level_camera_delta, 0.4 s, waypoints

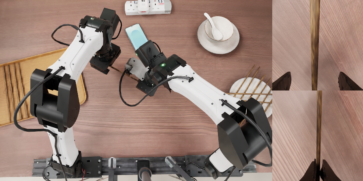R 20 796 276, -28 95 15, 50 1 87, 4. L -114 802 351, 0 100 -3, 49 2 87, 58. Camera 889, -1 95 30, 100 1 0

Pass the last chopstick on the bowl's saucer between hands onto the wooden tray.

R500500500500500500496 L500500500500500500442
